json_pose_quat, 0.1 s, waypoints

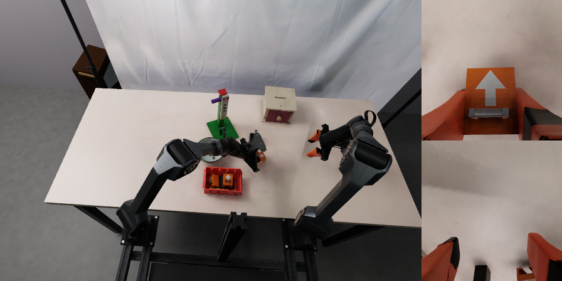R 339 -393 91, 15 38 -91, -97 22 -7, 63. L 313 -169 34, 20 -67 -72, -95 -30 2, 39. Camera -193 48 943, 54 0 -84, 2 -100 2
{"right": {"position": [0.339, -0.393, 0.091], "rotation": [0.183, -0.614, 0.761, 0.102], "gripper": 0.063}, "left": {"position": [0.313, -0.169, 0.034], "rotation": [0.228, 0.749, -0.546, 0.298], "gripper": 0.039}}

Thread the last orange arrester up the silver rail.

{"right": {"position": [0.338, -0.392, 0.091], "rotation": [0.183, -0.615, 0.760, 0.106], "gripper": 0.064}, "left": {"position": [0.317, -0.175, 0.022], "rotation": [0.229, 0.745, -0.545, 0.310], "gripper": 0.000}}
